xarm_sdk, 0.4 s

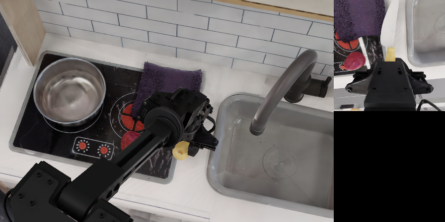R 280 -87 58, 0 1 -100, -10 -99 -1, 26. Camera 5 -131 848, 38 10 -92, 25 -97 0
arm.set_servo_cartesian([279.8, -86.9, 58.0, -179.5, 0.2, -5.8])
arm.set_gripper_position(391)

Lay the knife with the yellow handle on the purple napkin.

arm.set_servo_cartesian([336.4, -35.5, 57.9, -179.3, -0.1, -12.1])
arm.set_gripper_position(0)
